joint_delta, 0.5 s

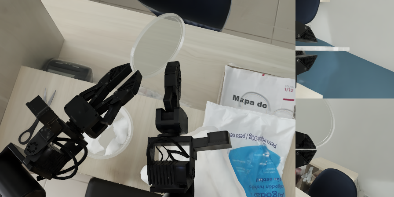R joints 16 -2 37 -116 -55 -17 -22, 453 8 137, 97 20 -14, -6 -36 -93, 1. L joints 33 23 -5 -141 37 11 -6, 395 93 200, 86 -52 0, -48 -79 38, 26. Camera 199 7 898, 21 5 -98, 24 -97 0

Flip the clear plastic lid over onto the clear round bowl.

R500500500500500500500523 L500500500498500502502474
